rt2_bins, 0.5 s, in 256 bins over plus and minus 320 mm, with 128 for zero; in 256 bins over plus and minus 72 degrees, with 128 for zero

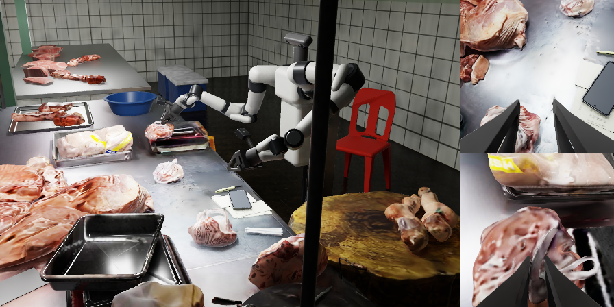R 468 -525 187, 61 -37 -70, -22 -93 31, 15. L 400 301 237, 49 -67 -56, -86 -47 -20, 35. Camera 931 1690 831, -33 -88 -34, -94 35 0

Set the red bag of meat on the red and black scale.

0 91 88 128 128 128 128 255 128 128 128 128 128 128 152
